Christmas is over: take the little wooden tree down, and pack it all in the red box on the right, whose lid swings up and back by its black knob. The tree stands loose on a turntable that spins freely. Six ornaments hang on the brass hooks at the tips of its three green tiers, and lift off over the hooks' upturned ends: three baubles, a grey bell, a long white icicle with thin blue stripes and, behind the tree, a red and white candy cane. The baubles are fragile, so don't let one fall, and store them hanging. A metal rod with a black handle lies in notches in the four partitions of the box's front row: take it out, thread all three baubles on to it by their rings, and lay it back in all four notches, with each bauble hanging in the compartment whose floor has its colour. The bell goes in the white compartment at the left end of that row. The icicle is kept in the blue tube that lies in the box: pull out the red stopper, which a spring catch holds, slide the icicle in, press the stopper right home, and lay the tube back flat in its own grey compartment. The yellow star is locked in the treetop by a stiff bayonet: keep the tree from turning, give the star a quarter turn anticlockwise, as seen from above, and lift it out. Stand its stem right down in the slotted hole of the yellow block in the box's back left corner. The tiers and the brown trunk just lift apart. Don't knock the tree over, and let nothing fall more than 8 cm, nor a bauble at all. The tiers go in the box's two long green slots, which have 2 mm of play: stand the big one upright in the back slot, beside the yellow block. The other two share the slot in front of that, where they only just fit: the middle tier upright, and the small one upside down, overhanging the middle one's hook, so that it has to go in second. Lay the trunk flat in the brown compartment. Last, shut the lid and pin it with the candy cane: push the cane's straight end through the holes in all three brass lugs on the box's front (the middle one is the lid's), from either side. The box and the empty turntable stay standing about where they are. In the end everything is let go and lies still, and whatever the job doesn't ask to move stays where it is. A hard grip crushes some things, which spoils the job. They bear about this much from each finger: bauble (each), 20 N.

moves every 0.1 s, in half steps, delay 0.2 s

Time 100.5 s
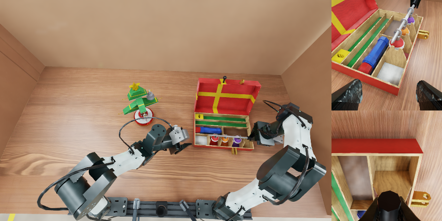C563 R596694311478598503490501400017 L522682310589538523525499403048

R502510492 L502496494502512498500
R504508492 L500500496500508500500
R501508490 L498500498500506500500
R501508490 L498498498502506500500
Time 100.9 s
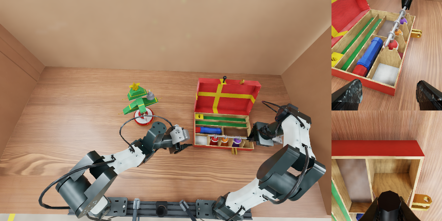C563 R596695311478597503490501400017 L522682309591538519520499402048

R504508492
R504504494
R504502496
R500500498
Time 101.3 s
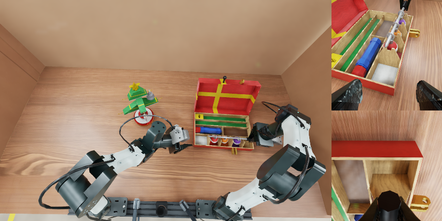C563 R596696310477597502491500400017 L522681308591538517518500402048

hold
hold
hold
R500502498
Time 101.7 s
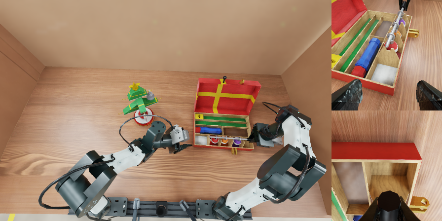C563 R596696310477597502491500400017 L522681308591538516517500402048

R498504498500498502500
hold
hold
hold
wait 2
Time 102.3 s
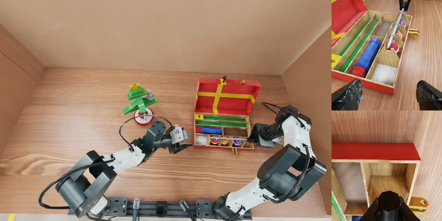C563 R596696310477597502492500400017 L522681308591538516517500402048

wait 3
R500506500
R500512502500502502500
R500510502
R500510502
R498508502
R496510504
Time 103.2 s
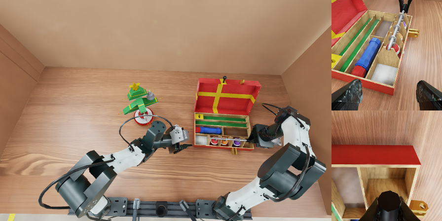C563 R596698309476597501492499400017 L522681308591538516517500402048

R492510504502500500500
R492506504
R492502504
R494500502
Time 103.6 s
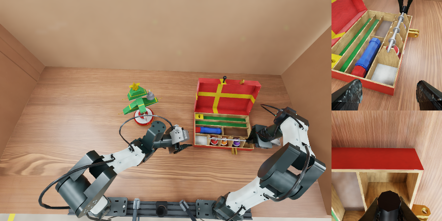C563 R596700309476597502492500400017 L522681308591538516518500402048

R494500502
R494500502
R494500502
R496500502
R496500502
R496500502
R496500502
R496500502
R496500502
R496500502
R496500502
R496500502
R496500502500500500514
R496500502500500500513
R496496502500500500507
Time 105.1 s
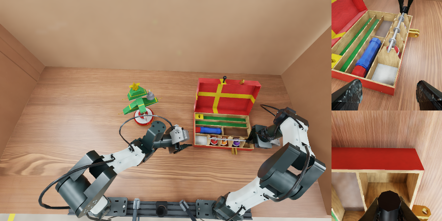C563 R596700309476597502492500400022 L522681309591538516518500402048

R500494504
R500494504
R502494502
R500460504
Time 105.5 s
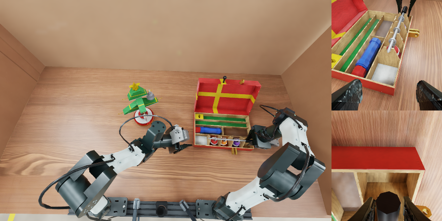C563 R596700309476597502492500400029 L522681309591538516518500402048

R500424504
R470404530506500494500
R441398551513500489500
R399424564515502487505
R381448567515506489505
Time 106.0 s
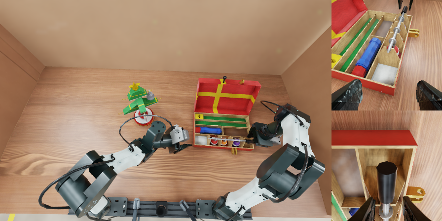C563 R591692310474597499493497400029 L522681309591538516518500402048

R373484561512510491500
R366512549506512494500
R384534536502514494500
R401542529500514494500
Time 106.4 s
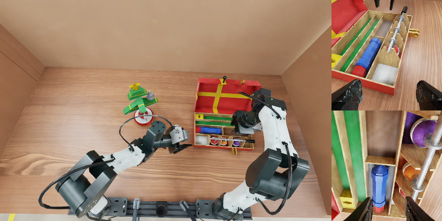C563 R567687324480598507498507400033 L522681309591538516518500402048

R451554513498516496500
R486566501496514494500
R511570489492512494500
R517566487492508494500
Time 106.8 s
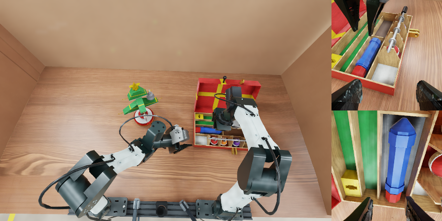C563 R553694330481597512494511401033 L522681309591538516518500402048

R515546489492504496500
R516528491494502496500
R516516493496502496500
R516514495496502496500
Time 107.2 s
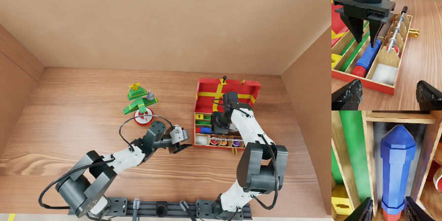C563 R553700329481598510492509401033 L522681309591538516518500402048

R516514493496502496500
R516514495496502496500
R512512493496502496500
R510510495
R508506498
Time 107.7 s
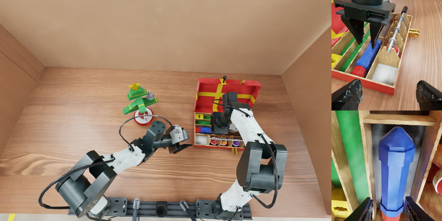C563 R553701328482598509492508401033 L522681309591538516518500402048

R506502500
hold
hold
hold
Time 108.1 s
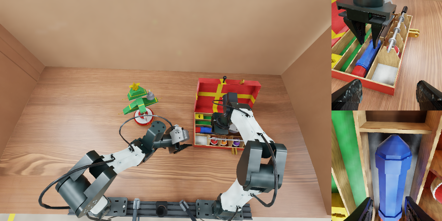C563 R555702328483598509492507401034 L522681309591538516518500402048

hold
R500510500496500500500
R500518500494500500500
R502516500
R502510502496500500500
R502506502
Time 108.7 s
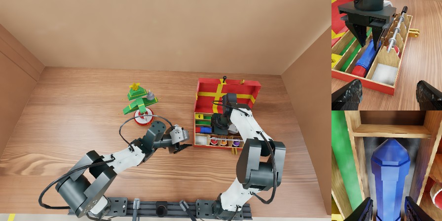C563 R555705327483598505492504400034 L522681309591538516518500402048

R500510500496500500500
R500506502
R500508504496500500500
R500510504
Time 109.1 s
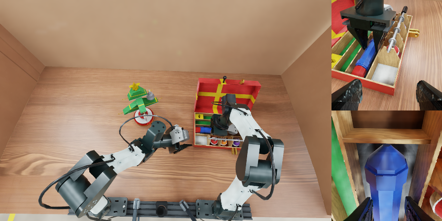C563 R555707327482598503491502400034 L522681309591538516518500402048

R500508506
R500502504
hold
hold
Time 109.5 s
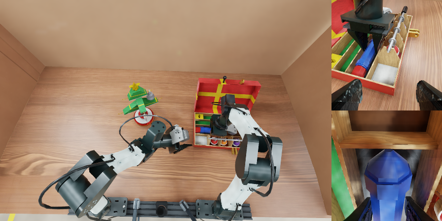C563 R555708327482598503491501400034 L522681309591538516518500402048

hold
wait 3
R500498502
R500496502
R500496502
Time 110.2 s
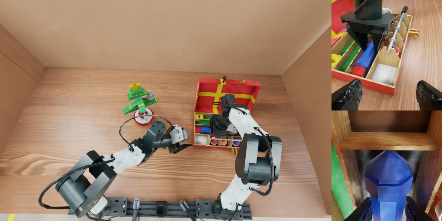C563 R555708327482598502491501400034 L522681309591538516518500402048

R500498502
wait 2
R500498504500500500466
R500498502500500500466
R500498504500500500474
R500498504502500500474
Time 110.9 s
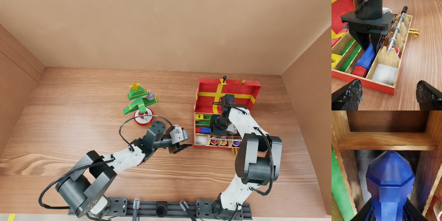C563 R555708327482598501491500400026 L522681309591538516518500402048

R500498504502500500474
R496476502 L464480510495500518500
R494452502 L431462520492498538500
R494432506 L418416531504500538500
R497422510508500500490 L432376542521506527500
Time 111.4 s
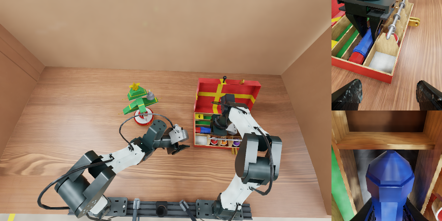C563 R555707326482598499492497400027 L514688308582556511522488403048

R499432510510500499490 L452402537523508523500
R497442510512500499490 L465438528519508523500
R456436496510488507490 L491472521517506515495
R415428483509476516490 L511490519516506507495
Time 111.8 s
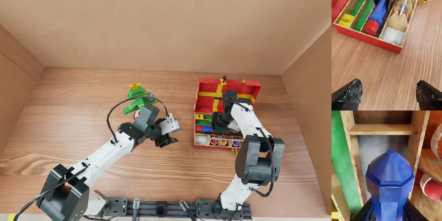C563 R555700327482598498492496400027 L504674312571570510522492403048

R381416476511466521490 L513502511510504503500
R369412479514462527490 L510504505506502502500
R387422480511468525490 L508496504
R405432483511474523490 L510494501
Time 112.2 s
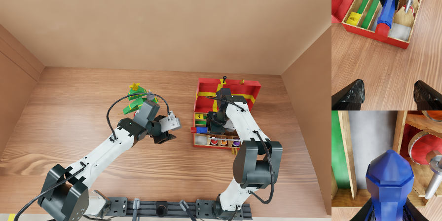C563 R542693322478597493505494400027 L504674315568572513521498402044

R425444488511480519490 L510494499
R439448489511484517490 L510494499
R458456492509488516490 L508496498
R470462494509492512490 L506496498
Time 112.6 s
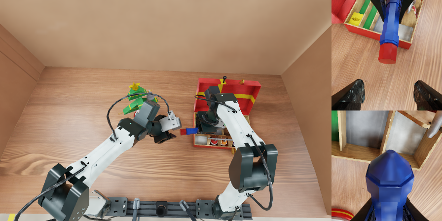C563 R531688320471595491516495401027 L504674315568571514521499402044

R478466497511494509490 L504498500
R480468497510494507490 L502498500
R480468497510494507490
R480468497510494507490
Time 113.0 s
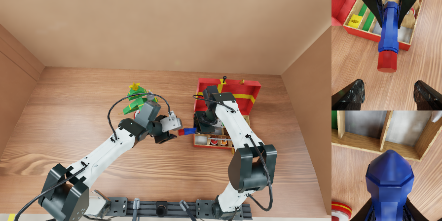C563 R530687320470595490517496402027 L505674315569571514521500402044

R484472497508496508490
R490484499504498506490
R496496500
hold
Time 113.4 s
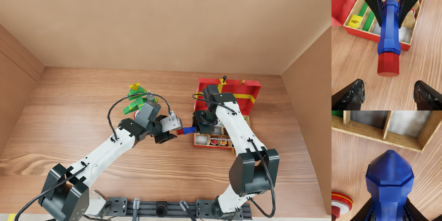C563 R527683320467594494520501402027 L505674315569571514521500402044

hold
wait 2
L518518505500502498500
L538538508500502496500
L540550506496502498495
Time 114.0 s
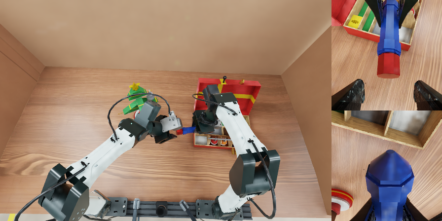C563 R527683320466594494520501402027 L506673316570570515520501402044

L528554500492498502495
L510538499492496502500
L500524498492494502500
L494520494492496504500
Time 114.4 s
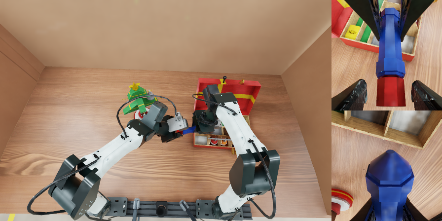C563 R527683320466594494520501402027 L513678317572568515517503402039

L494520494492496504500
L494518494492496504500
L494518494492496504500
L494518494494498502500
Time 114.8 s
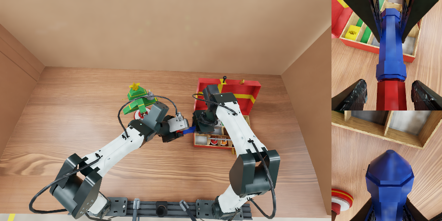C563 R527683320466594494520501402027 L513678317572568515518503402039

L494514494494498502500
L494514494
L494512494
L494512494
